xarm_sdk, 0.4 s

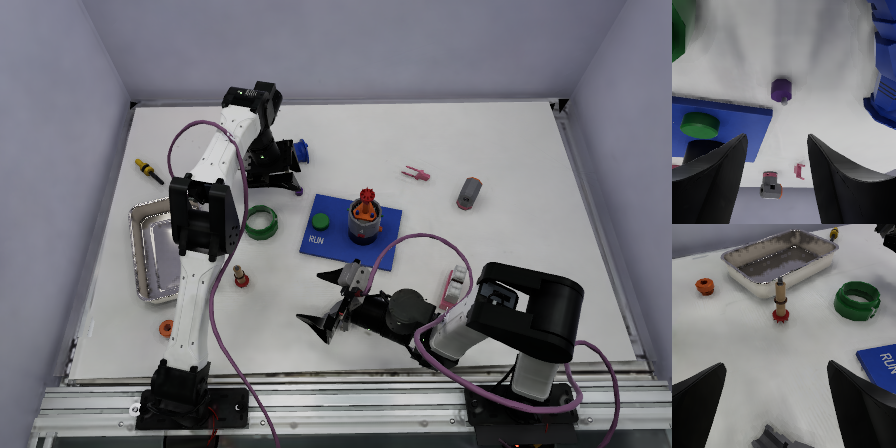R 180 81 111, 42 91 0, 91 -42 1, 85. L 482 130 64, -1 -17 -99, 100 2 -1, 51. Camera -155 47 969, 50 -1 -87, -1 -100 1
right.set_servo_cartesian([180.4, 81.1, 110.6, 123.0, -89.6, 122.1])
right.set_gripper_position(842)
left.set_servo_cartesian([481.9, 130.4, 63.6, -179.3, 9.6, 91.4])
left.set_gripper_position(498)

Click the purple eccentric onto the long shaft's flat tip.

right.set_servo_cartesian([180.3, 81.2, 110.9, 120.4, -89.6, 124.6])
right.set_gripper_position(850)
left.set_servo_cartesian([484.7, 132.4, 34.8, -180.1, 9.7, 91.4])
left.set_gripper_position(405)
